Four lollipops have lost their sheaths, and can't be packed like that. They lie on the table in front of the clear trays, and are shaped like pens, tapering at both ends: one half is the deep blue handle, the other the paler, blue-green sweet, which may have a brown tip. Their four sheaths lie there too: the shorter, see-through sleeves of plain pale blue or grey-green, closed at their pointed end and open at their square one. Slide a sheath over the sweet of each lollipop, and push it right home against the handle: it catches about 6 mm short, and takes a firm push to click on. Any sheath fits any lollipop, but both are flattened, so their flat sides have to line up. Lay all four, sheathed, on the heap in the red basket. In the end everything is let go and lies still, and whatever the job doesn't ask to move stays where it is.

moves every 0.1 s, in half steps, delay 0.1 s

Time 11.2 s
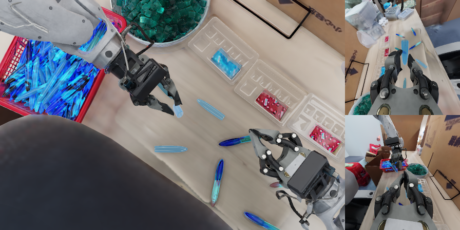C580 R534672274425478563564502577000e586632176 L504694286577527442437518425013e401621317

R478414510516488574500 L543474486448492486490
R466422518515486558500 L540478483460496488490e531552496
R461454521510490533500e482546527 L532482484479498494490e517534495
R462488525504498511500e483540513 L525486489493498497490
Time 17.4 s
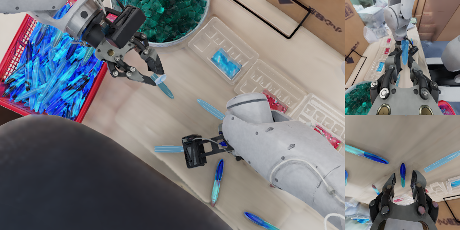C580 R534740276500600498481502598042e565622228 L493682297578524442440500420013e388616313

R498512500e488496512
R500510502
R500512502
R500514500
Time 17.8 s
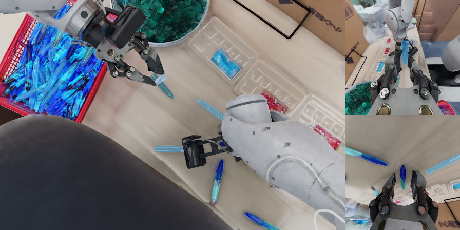C580 R534742276500600498481501598042e564622229 L493682297578524442440500420013e388616313

R498514498
R500500500
hold
R500500500
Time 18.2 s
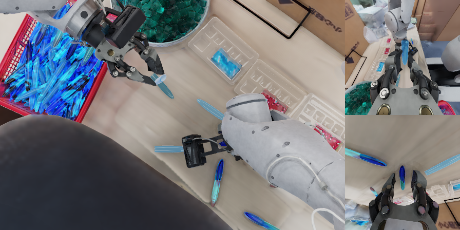C580 R534742277500600498480502598043e563623230 L493682297578524442440500420013e388616313

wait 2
R500500500500500500460
R500500500500500500460
R500500500500500500469
R500500500500500500487
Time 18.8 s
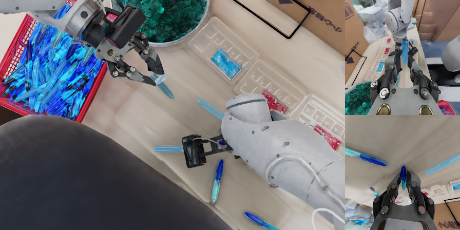C580 R534742276500600498480502598014e564622230 L493682297578524442440500420013e388616313

R500500500500500500487
R500500500500500500487
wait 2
R500482500
R500462498
R500426500511508514490
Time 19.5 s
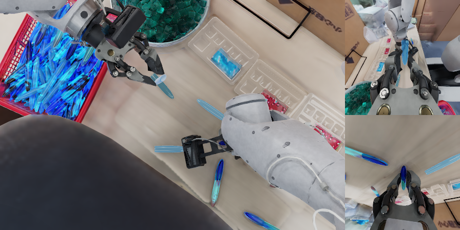C580 R534739276500600498480502598014e567619226 L493682297578524442440500420013e388616313

R500402502523514527490
R506388501534528547490 L502502498
R504384499541538563490 L505506497
R513388496541544573490 L507514493
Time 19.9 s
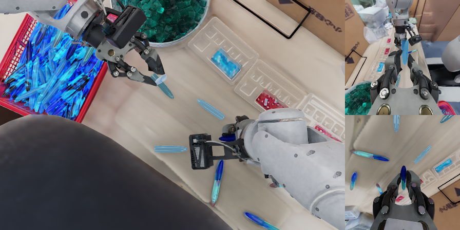C580 R532718276470593522500477597014e579613208 L494682297578524442440500420013e389616313

R509394494538544579490e556538317 L510520490
R511402494533540584490e531556343 L517526485496500497490
R507408493527534589490 L522528482495502493490
R511412494523528592490 L529532475492502490490
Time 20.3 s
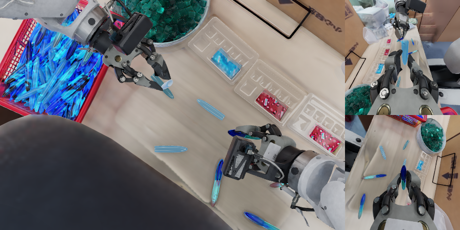C580 R532696275433553553542468585014e588619180 L498686295579521442440501420013e394619315

R511414496520522594490 L536532470490500490490
R507416495518514593490 L542524463490500488490
R501416494517506593490e491568506 L544514462489500486490
R494412499517496591490e487570526 L541504465490502488490
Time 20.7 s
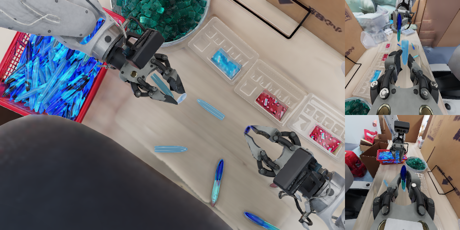C580 R534677274423492564564495576014e587629175 L506690288580509441440501420013e402626317

R489404502519490589490 L536498470492502490490
R476410510516488572490 L530490479495500493490
R466418516513486560490 L526490483497500495490
R461452521508490532490e482544527 L519490487e501512496
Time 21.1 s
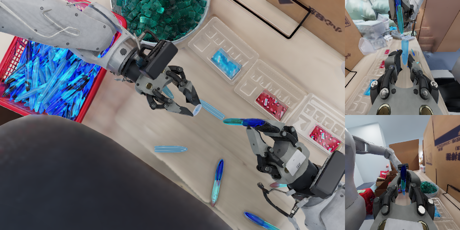C580 R531658276436446555555518582013e584639181 L512689284580502440440501420013e407630317

R459488525504496511490e483540515 L512492488e496510497
R479500514 L505496495
R493500507
hold
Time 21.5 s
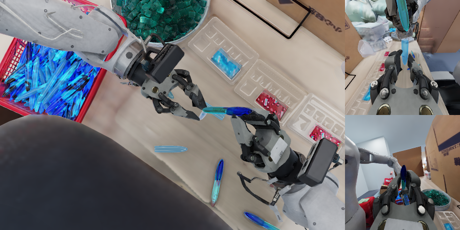C580 R526657279438442553552519583013e582644185 L514688282580502440440501420013e407631317

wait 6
L497492504503500505490
L493486505506500509490
L493478507509502508490
L493480505509502508490
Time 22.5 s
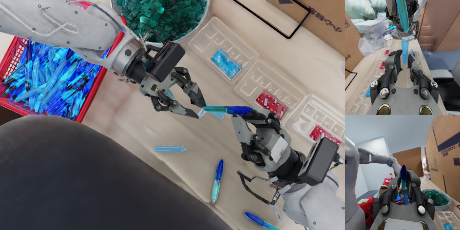C580 R526657279438442553552519583013e582644185 L513686283579508440440501420013e405628317

L493482503508500512490
L494482499506500513490
L496482497502500511490
L498484498500500508490
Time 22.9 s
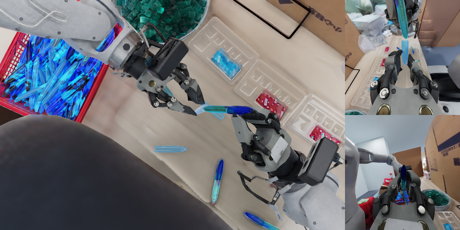C580 R526657279438442553552519583013e582644185 L512683284579517441440499420013e401623317

L494488497499500506490
L492490498499500506490
L490490498502500509490
L490490500504500513490
